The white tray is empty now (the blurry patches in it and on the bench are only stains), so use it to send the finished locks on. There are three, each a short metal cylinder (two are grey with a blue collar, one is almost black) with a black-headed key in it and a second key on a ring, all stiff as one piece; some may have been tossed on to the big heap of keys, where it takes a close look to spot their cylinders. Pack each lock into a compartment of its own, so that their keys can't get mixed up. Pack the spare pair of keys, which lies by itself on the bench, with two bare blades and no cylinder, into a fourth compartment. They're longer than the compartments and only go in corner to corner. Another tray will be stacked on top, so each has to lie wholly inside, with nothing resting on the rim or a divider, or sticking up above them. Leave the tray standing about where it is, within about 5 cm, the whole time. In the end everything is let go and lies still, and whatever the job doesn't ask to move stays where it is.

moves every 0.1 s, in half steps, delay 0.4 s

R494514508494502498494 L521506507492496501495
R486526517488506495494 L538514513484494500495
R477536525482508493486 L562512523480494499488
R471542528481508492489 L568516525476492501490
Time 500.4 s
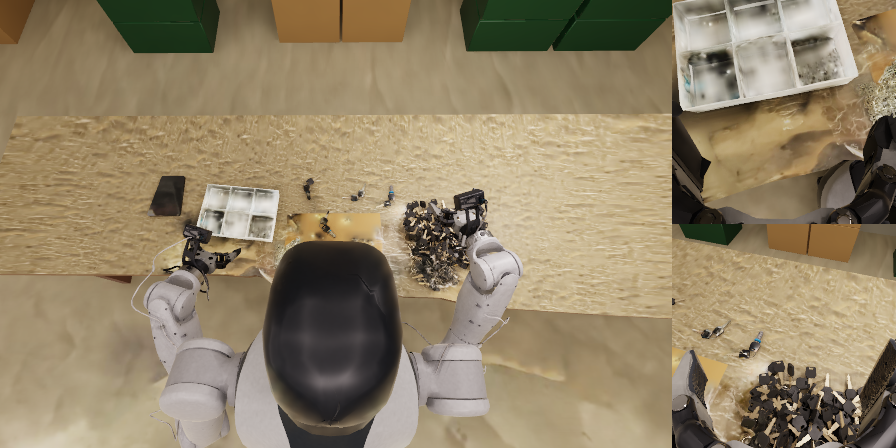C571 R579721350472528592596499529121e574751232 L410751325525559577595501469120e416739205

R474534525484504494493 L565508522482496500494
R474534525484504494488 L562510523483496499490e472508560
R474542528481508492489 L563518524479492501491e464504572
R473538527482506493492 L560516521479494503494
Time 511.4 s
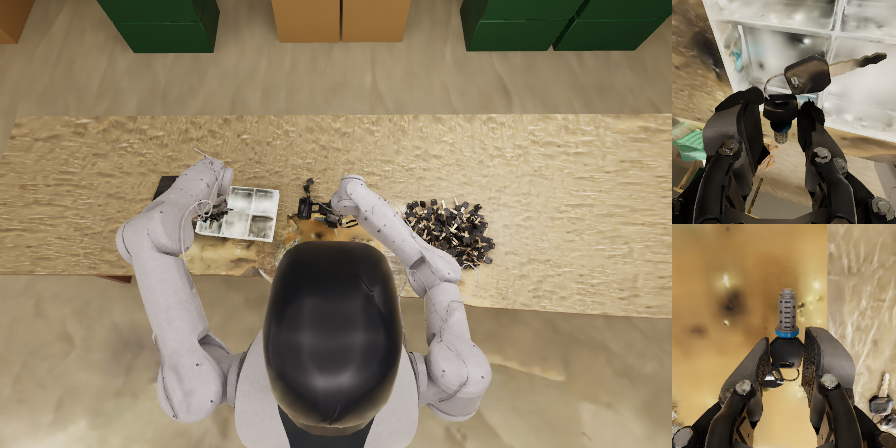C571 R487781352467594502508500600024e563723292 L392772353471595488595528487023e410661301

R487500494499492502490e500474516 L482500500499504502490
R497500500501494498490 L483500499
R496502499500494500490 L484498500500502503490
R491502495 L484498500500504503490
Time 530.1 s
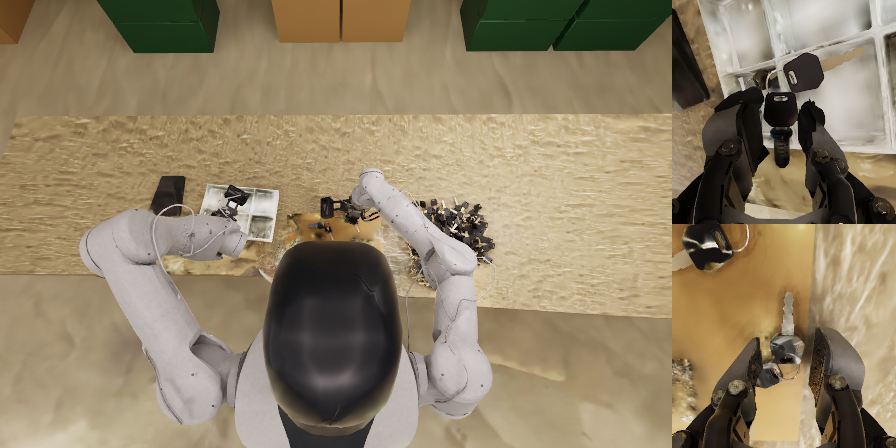C571 R506789358471596498498501600038e571714296 L405769352473580554581549468024e405648294

R518432497501506498500 L500524500
R515446497503506500500 L500520500
R532462490503510503506 L501516498
R552472481503518503506 L502516501e514510511
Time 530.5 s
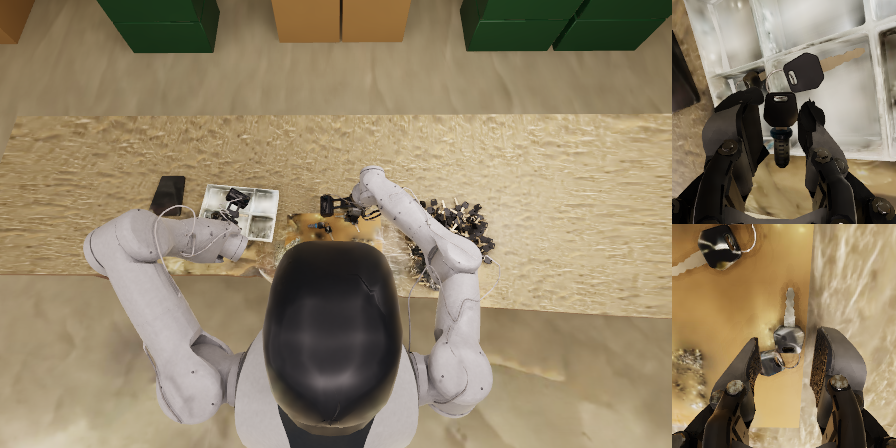C571 R506784358471596498498502600039e574710297 L405773352474579555581549468024e404651295

R562476481502520501500 L502516501e517510511
R559476476500518503506e568482468 L500514500
R562476476500520503506e569480464 L500514500
R563478480502520501500 L501512498
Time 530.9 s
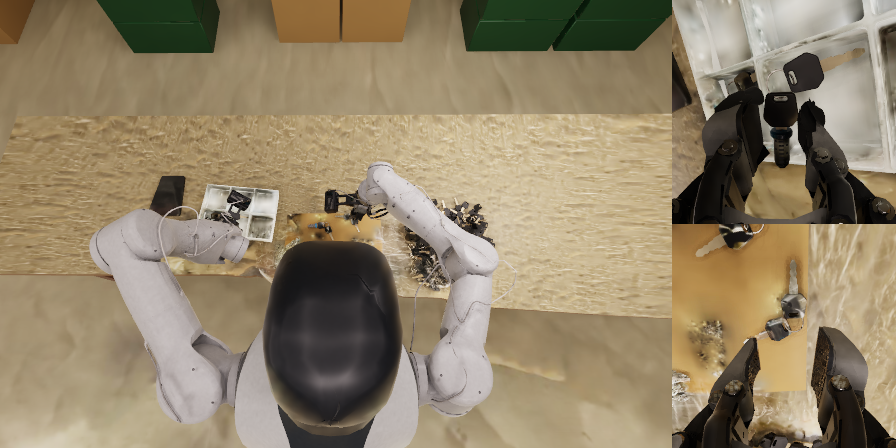C571 R512774356471596501506501600042e583707295 L405777352474579555582548468024e404654296

R560480477502520501506 L503506500500502500514
R562478476503522503505 L502502501500502500507
R562480476502520501500 L502500501500500500505
R562478476502520501506
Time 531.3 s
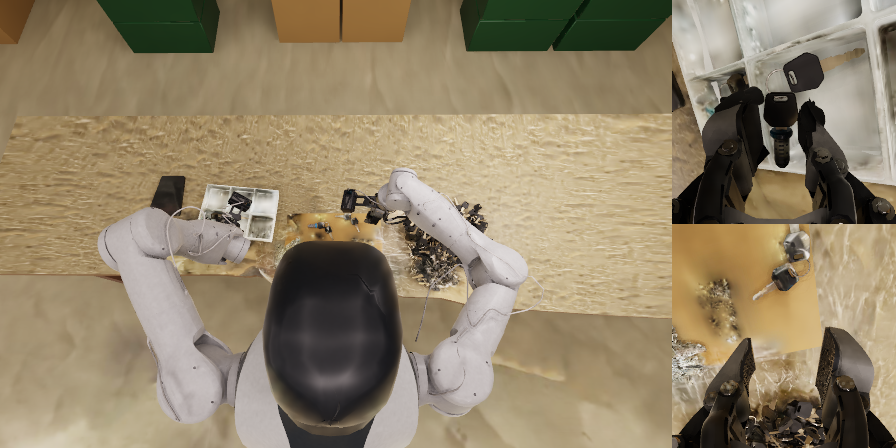C571 R525769352470595506521501598049e597704288 L405780352474579555581549468024e406656298

R563478477502520501505
R562478479502520501500
R560478477502522504506 Le515496504
R562478476502522504506 Le516496506
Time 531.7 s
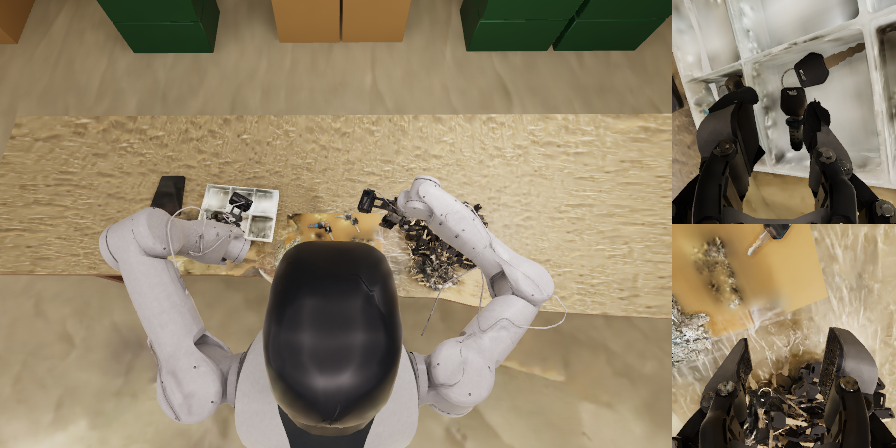C571 R538765348470595512535500593055e608701279 L405780352474579555581549468031e406657298

R563480477502520501500
R553482479502518501505
R542484483502516501505
R534486487502512501500
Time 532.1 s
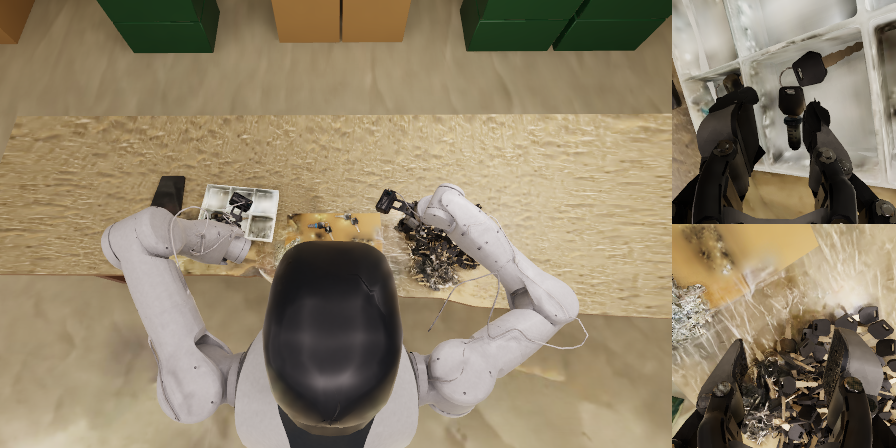C571 R551760344471594517549499587062e617698269 L405781352474579555582548468031e407656299

R527488489502508501500
R523492491500508500500
R512496495
R509496495502504501500
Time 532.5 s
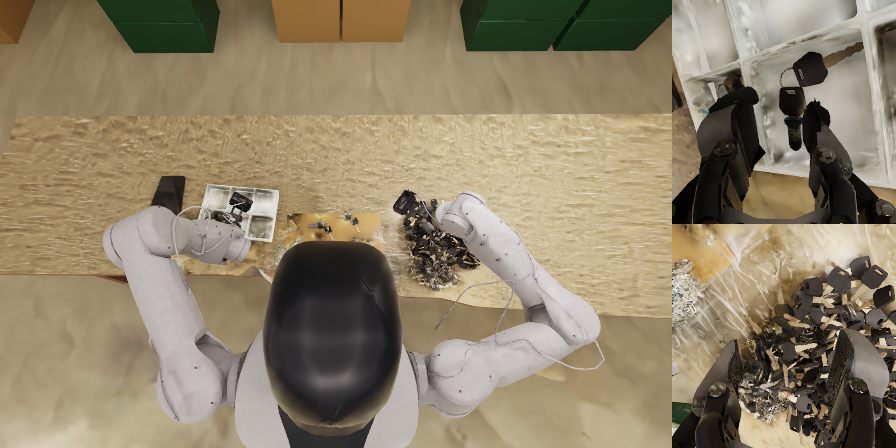C571 R562757340472594522560499580068e622694259 L405780352474579555581549468031e408656299

R509496495
R511496496500504500500 Le512498505
R508496496 Le515496504
R509496495500504500500
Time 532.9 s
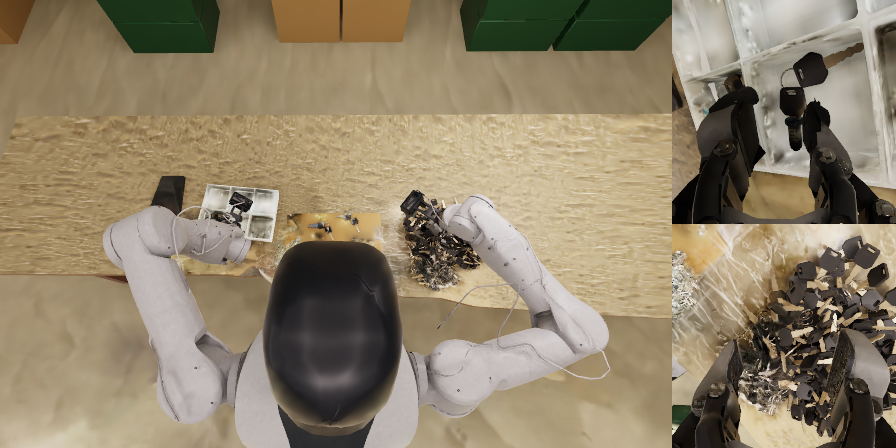C571 R566756339473593523563499577068e624692255 L405780352474579555581549468031e408656299

R509494495
R505496497500504500500
R501498498
hold
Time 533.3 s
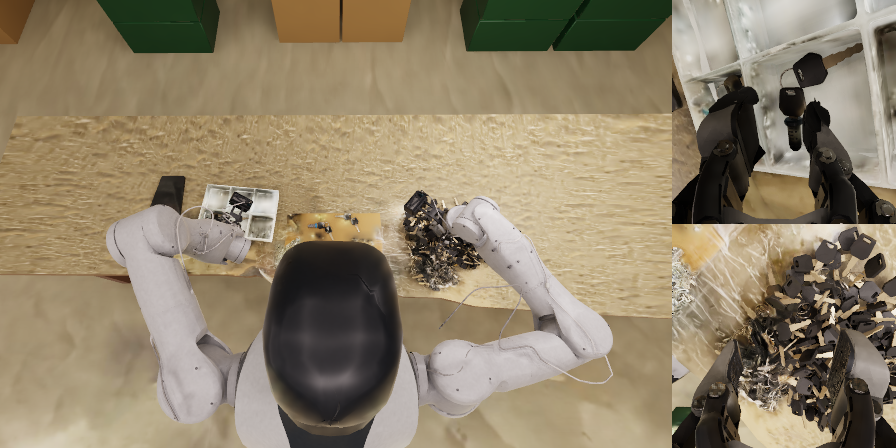C571 R568755338474593524565499576068e624692253 L405780352474579555581549468031e410656299

hold
hold
hold
hold
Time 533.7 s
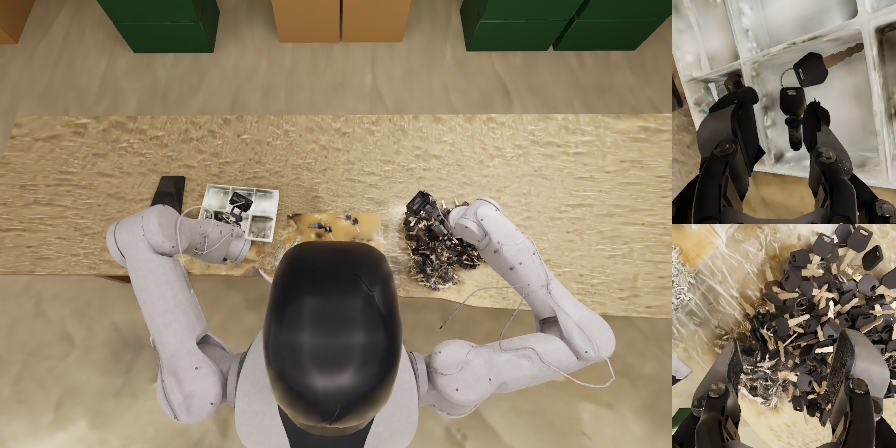C571 R569754338474593525567499574068e625691252 L405780352474579555581549468031e410655299

L502476494
L503454490
L528448495494510501500
L551456498487520503500
L568476502485526503500
L571494502483526502500
L551502501489518501500e520494504
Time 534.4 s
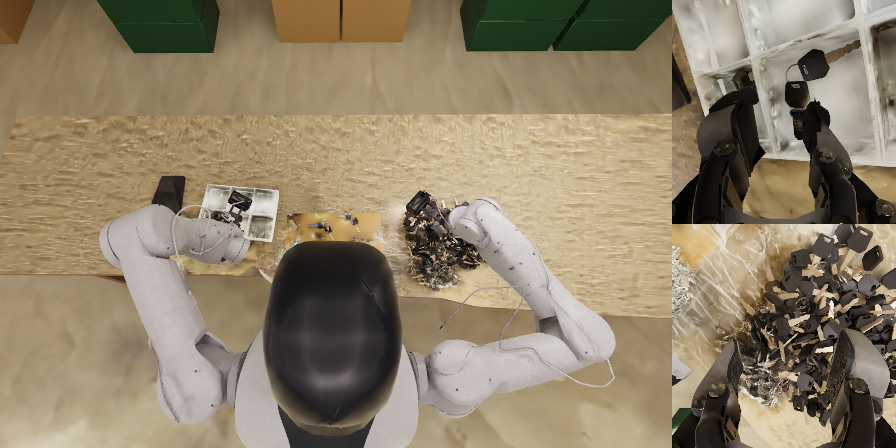C571 R569754338474593525567499574068e625691252 L407775351475580555581548466031e411650298

L553502505489520501500e517498504
L564506501483524502500
L554502503489520501500
L553502505489518501500
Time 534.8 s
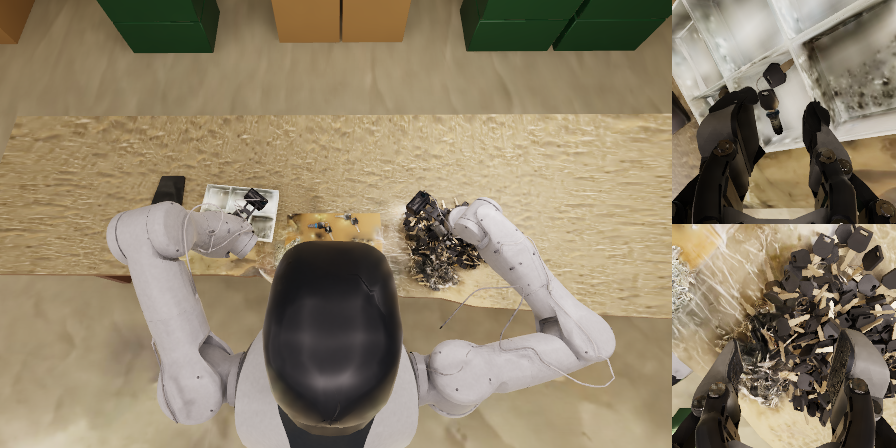C571 R569754338474593525567499574068e625691252 L419771350483586549573544448031e419644297

L563506503483524502500
L555502506489520501500
L551504504489518501500e515508504
L565508500485524503500e518512507
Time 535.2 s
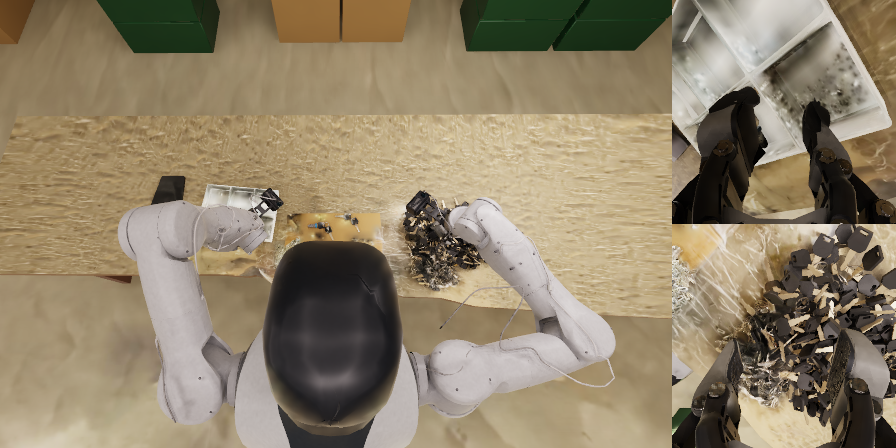C571 R569754338474593525567499574068e625691252 L430772350489590542565539434031e424643298

L556504502489520501500
L556504502487520500504
L564506501483524502500
L556504505489520501500
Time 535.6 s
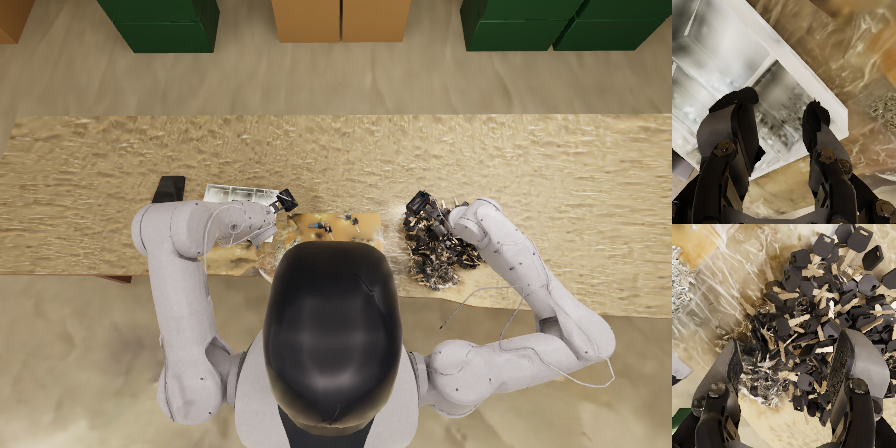C571 R569754338474593525567499574068e625691252 L442774351494594533553532422031e429644299

L553506505489518501500
L562508500485524503500
L556504502489520501500e512522510
L554504503489518501500e508528509
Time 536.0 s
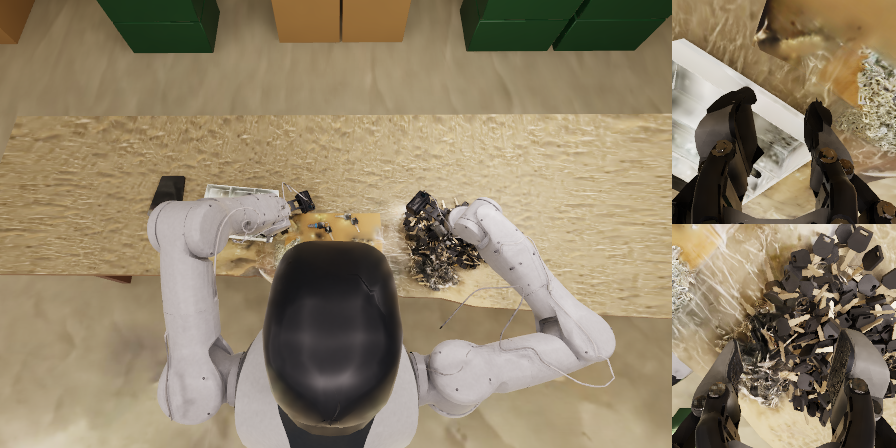C571 R569754338474593525567499574068e625691252 L454775351498597524540523411034e434646300

L558506502484520500500
L557506503488520498500
L543506504492516501500
L536504501490514502500
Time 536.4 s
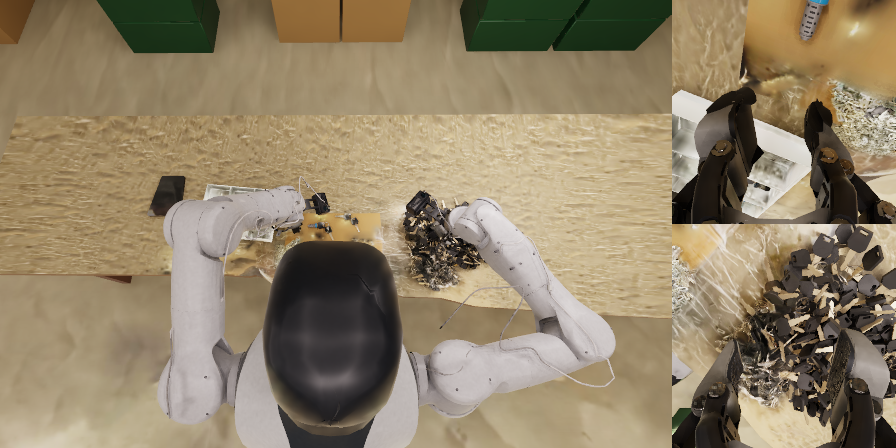C571 R569754338474593525567499574068e625691252 L465776351499599515527515405034e439650302

L536504501492512501500
L529504503494510501500
L522504502497508500500
L512502502e495514503
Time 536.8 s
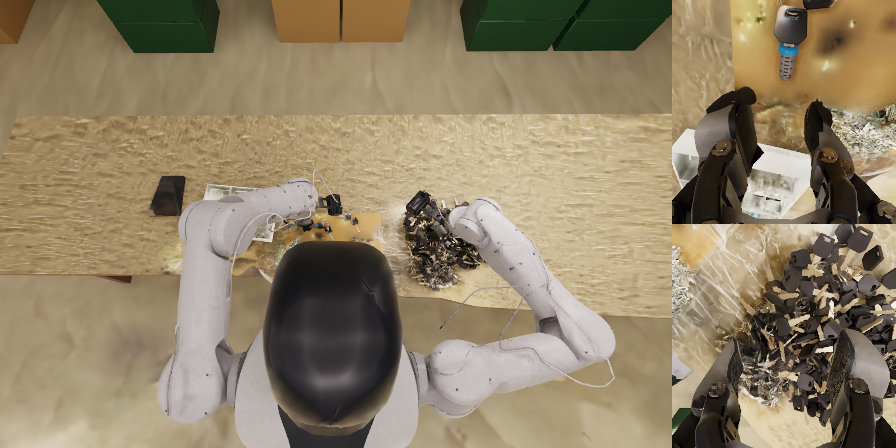C571 R569754338474593525567499574068e625691252 L475777351500600506514505401034e443655303

L510502500497504500500e493514505
L513502500
L512502502497504500500
L513502500496506502500
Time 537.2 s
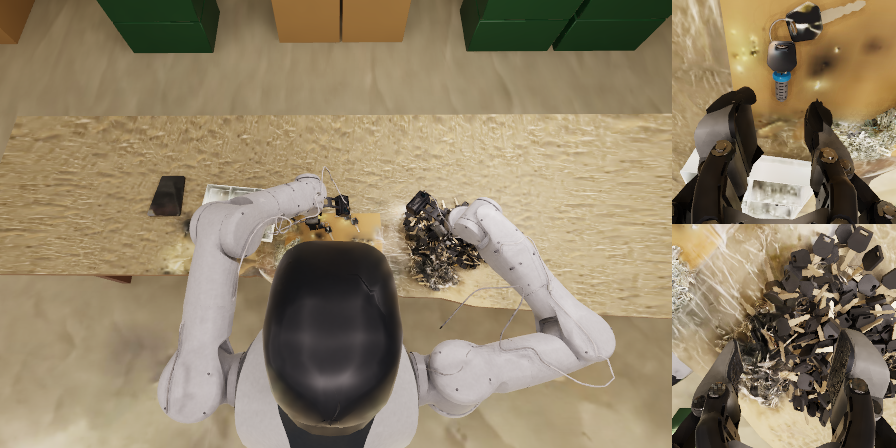C571 R569754338474593525567499574068e625691252 L480777351500600502507502400034e446658304

L513502500
L513502500497504500500
L506502499e492510504
Le489506504
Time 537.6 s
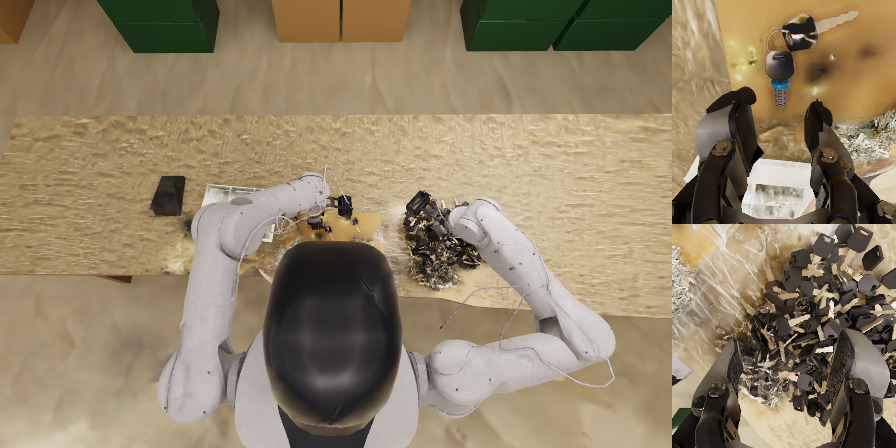C571 R569754338474593525567499574068e625691252 L482777351500600499505499400034e446660304

hold
hold
hold
hold
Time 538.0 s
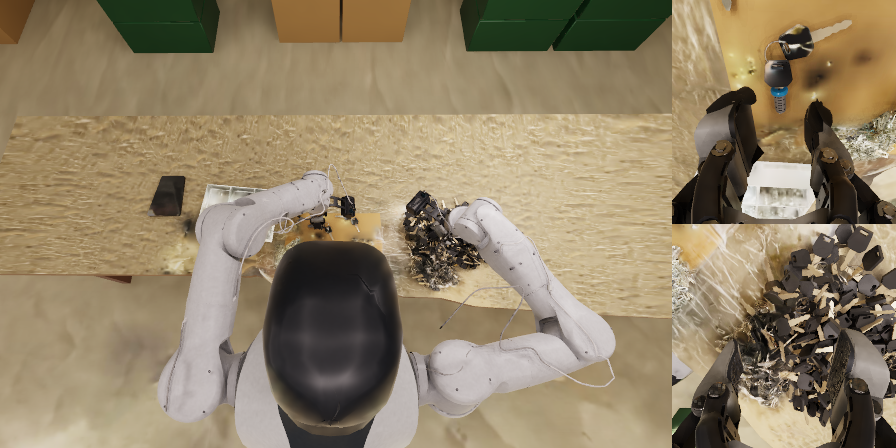C571 R569754338474593525567499574068e625691252 L484778351500600498502498400034e447662304

hold
L500522503500498500500
L502544507500496500500
L502552501
L501548498
L500534500e492534504
L501526498e489528504
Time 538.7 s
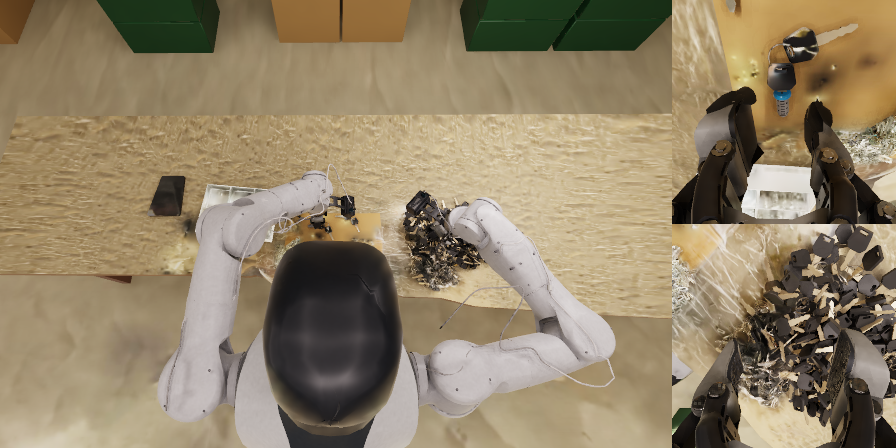C571 R569754338474593525567499574068e625691252 L484780352500600498503498400034e447665305

L504512498
L503504497
L500500500501500498466
L500500500503500500466
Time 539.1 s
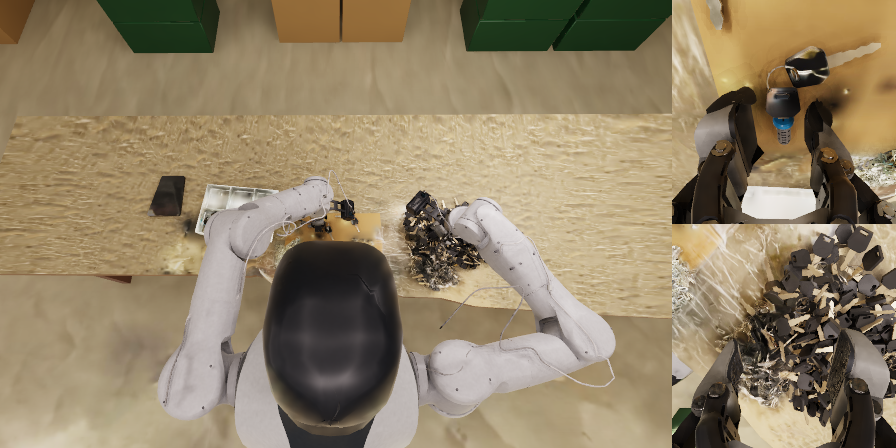C571 R569754338474593525567499574068e625691252 L484788352499600498504498400034e447672306

L500500500500500500477
L501500498500500500477
L501500498500500500477
L501484498
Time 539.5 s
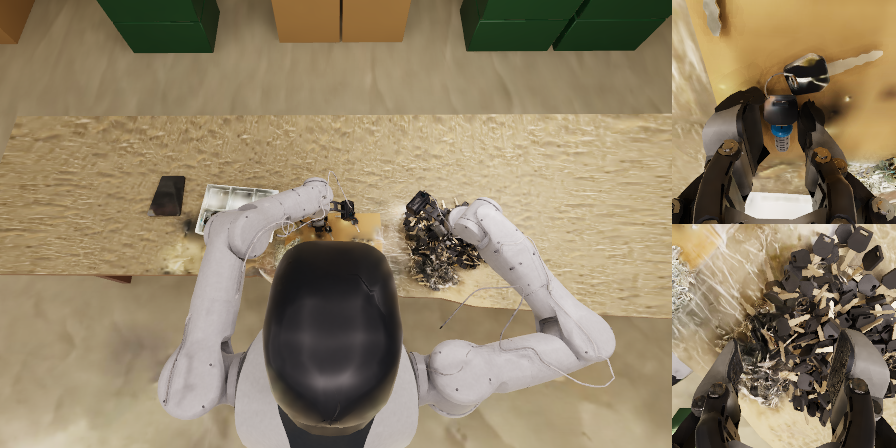C571 R569754338474593525567499574068e625691252 L484790352500600498504498400023e446674306

L501468498
L502450501
L501442498
L501450498
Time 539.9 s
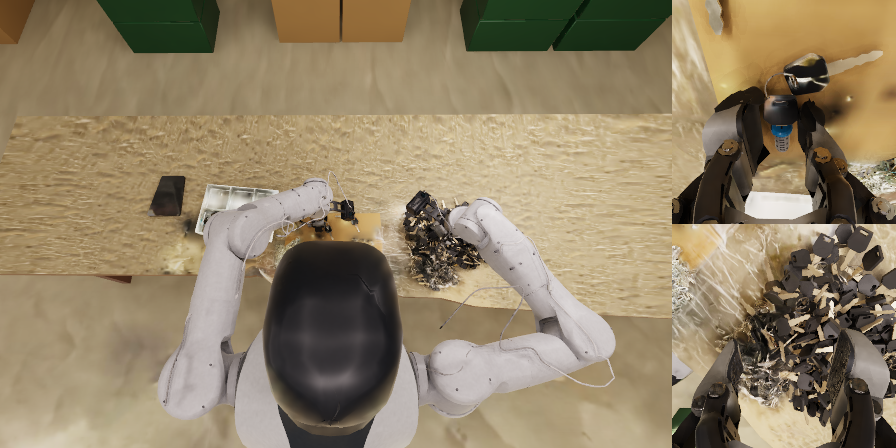C571 R569754338474593525567499574068e625691252 L484789352500600499504499400023e446673306

L501462498e482480500
L501480498e486494501
L503492500
L501498498
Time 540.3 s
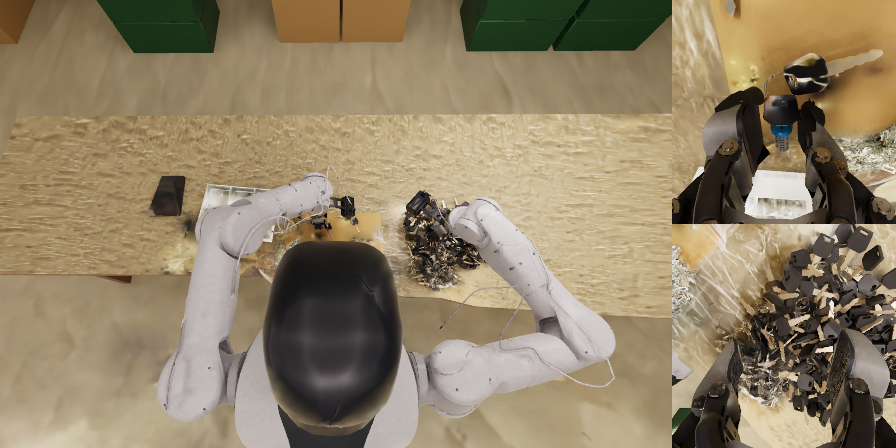C571 R569754338474593525567499574068e625691252 L484780352500600499504499400023e445667306

hold
hold
L480498509504504498490
L458496517508508496490
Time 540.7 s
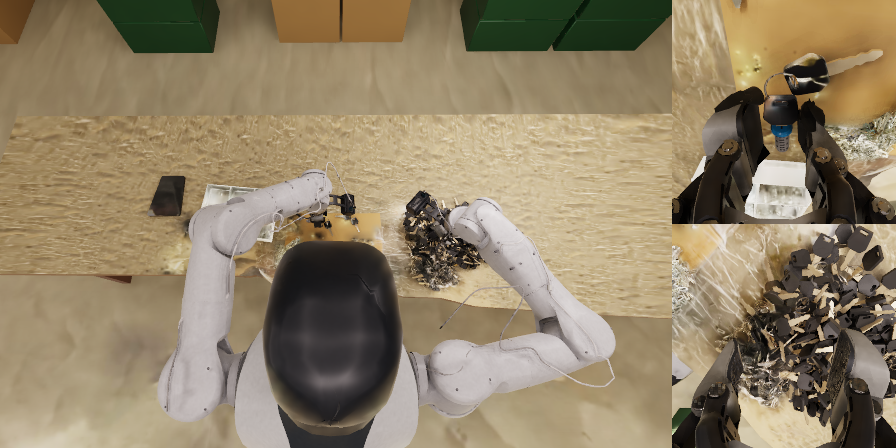C571 R569754338474593525567499574068e625691252 L484777352500600499504499400023e442664306

L437496523511510496490
L433496525512510495490
L434496523512510495490
L434494523512510495490e434492495
L434494523512510495490e430496491
L437496523511508493490
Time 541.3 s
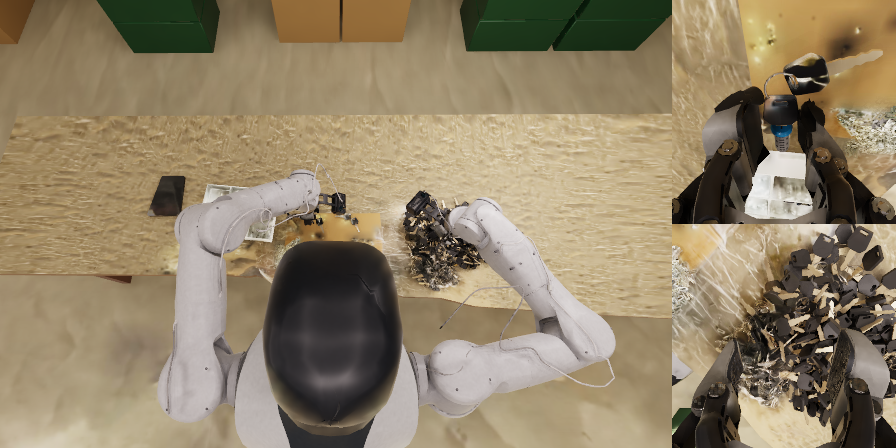C571 R569754338474593525567499574068e625691252 L476776356503600505498505400023e435661305

L435496522511510493490
L430496525512510495490
L430496525512510495490
L431496524512510495490e440506482
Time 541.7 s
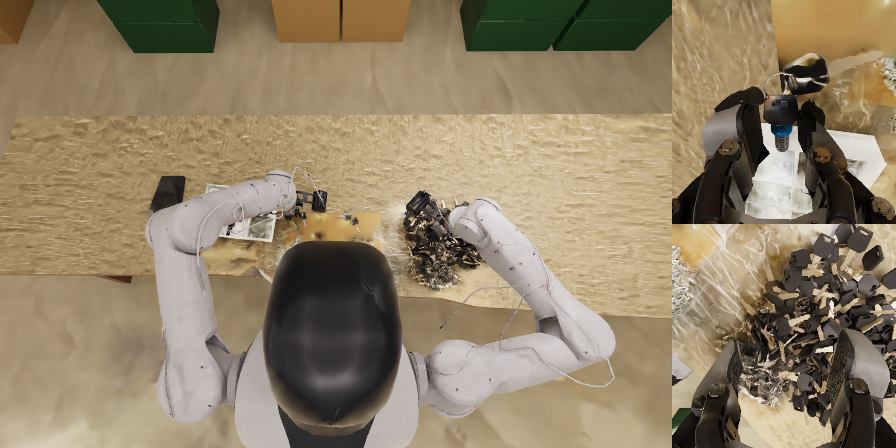C571 R569754338474593525567499574068e625691252 L462775361507599514490515402023e423659304

L430494525514510493490e437510479
L434496523512508492490
L434498523511508493490
L430498525512510495490
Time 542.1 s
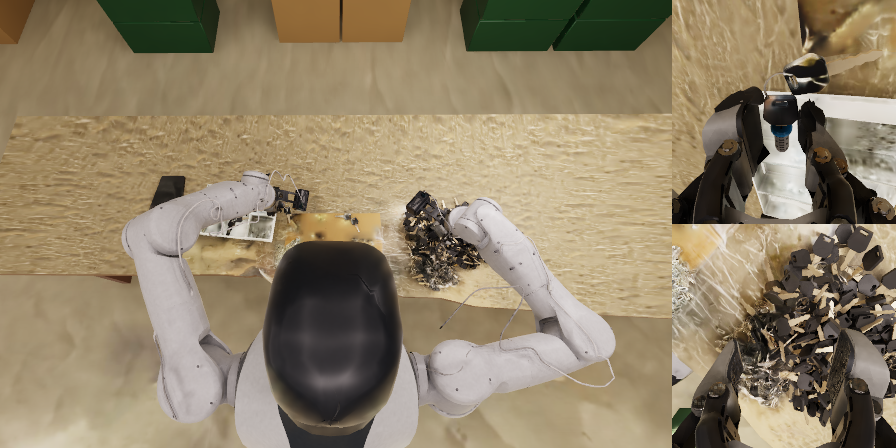C571 R569754338474593525567499574068e625691252 L449774366513597523482525405023e413658301

L429498527512510495490
L454500514508504496490e472514487
L461500512507504498490e473514488
L466498513507506495490
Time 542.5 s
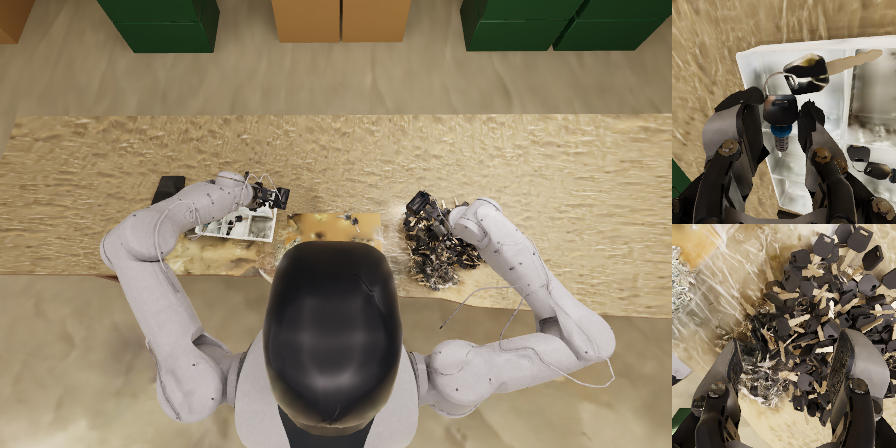C571 R569754338474593525567499574068e625691252 L436772372520593530476535409023e402660297

L458496517507504495490
L464498515507504498490
L471500510506504499490
L483502504
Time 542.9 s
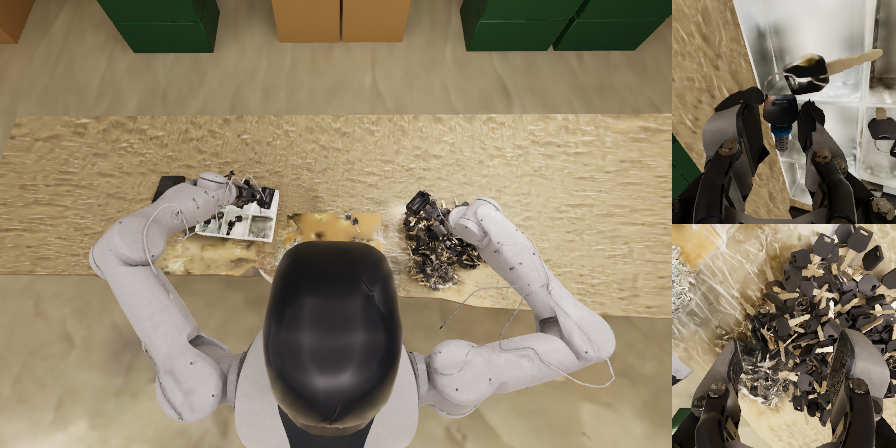C571 R569754338474593525567499574068e625691252 L426772375524590535472541413023e397662295

L486502504501502498490
L486500504
L483500504503502500490
L486500504
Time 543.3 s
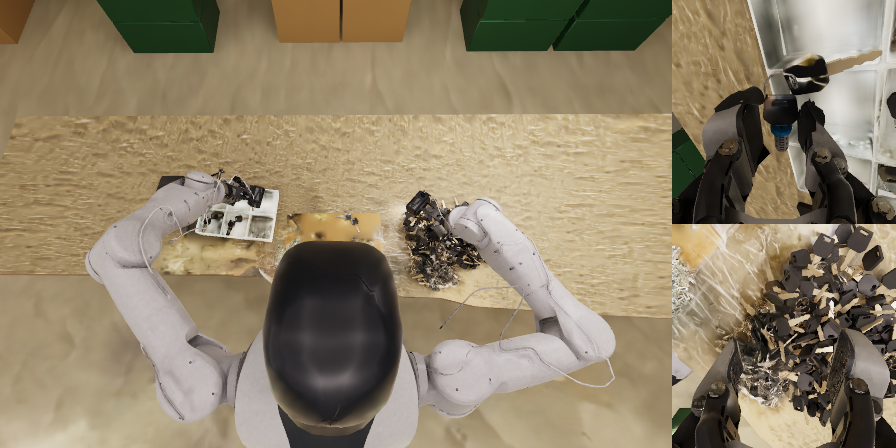C571 R569754338474593525567499574068e625691252 L420771378527588538470545416023e394664293

L487502503501502498490
L487500503
L487500503501500498490
L493500502
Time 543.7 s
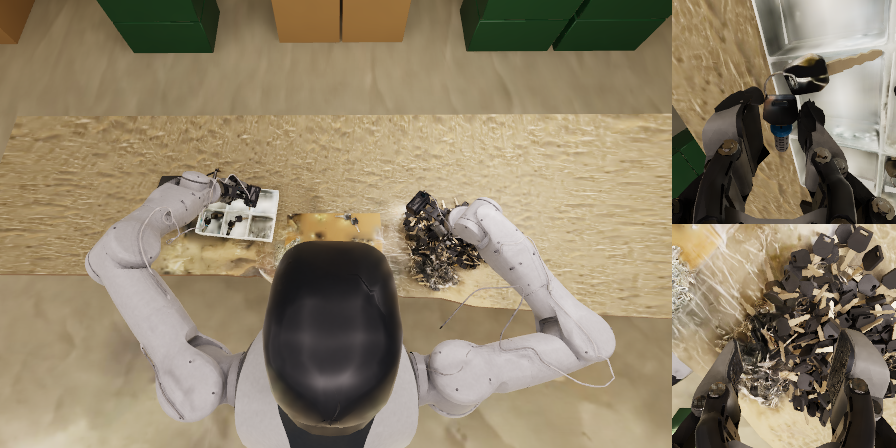C571 R569754338474593525567499574068e625691252 L417771379528588539469547417023e394664293

L497502500
hold
hold
hold
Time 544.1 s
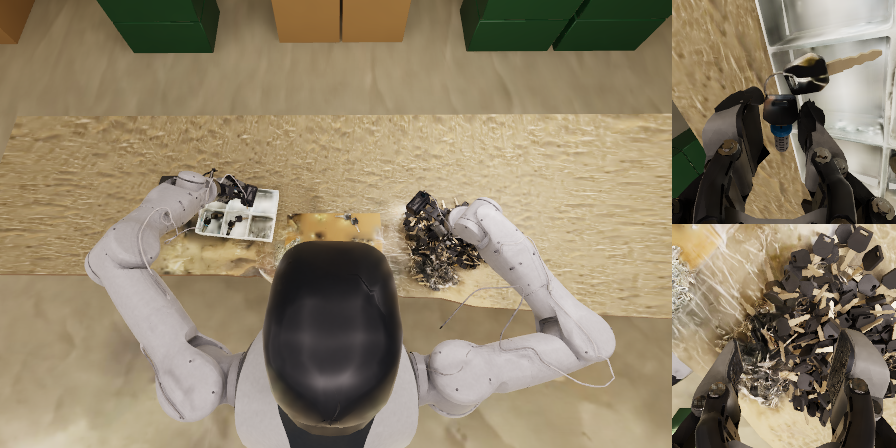C571 R569754338474593525567499574068e625691252 L415771379529587540469548418023e393665293

L500504500502504494490
L500506497505506488490
L495514496503502490490
L496518499502500494490
L500522500
L500526500
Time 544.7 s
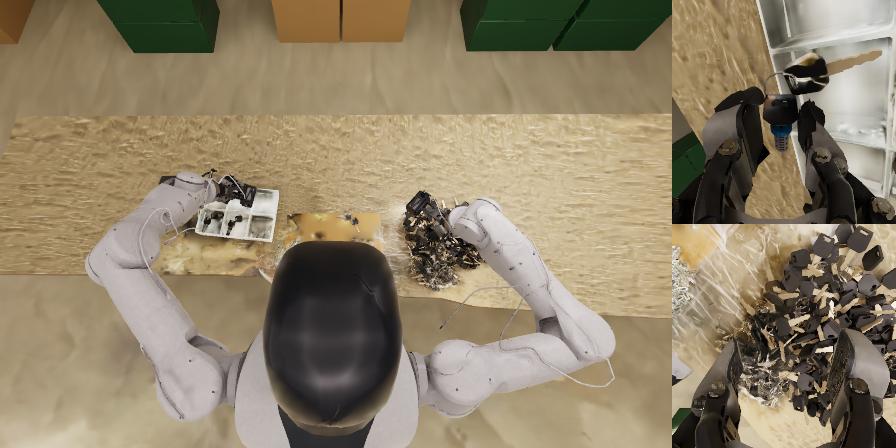C571 R569754338474593525567499574068e625691252 L415771379533585541469550419023e393666293

L503528500
L503524500
L503518500
L504514501
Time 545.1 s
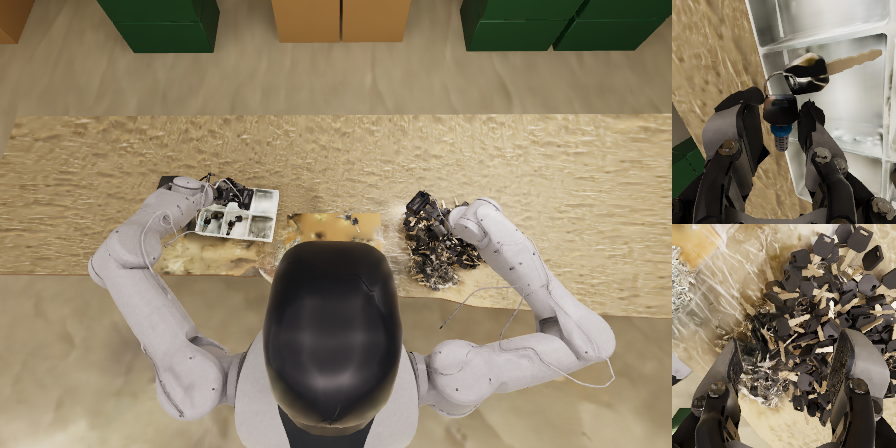C571 R569754338474593525567499574068e625691252 L414775379536584542470553420023e392670293

L504508501
L503508500
L502510501
L502512501
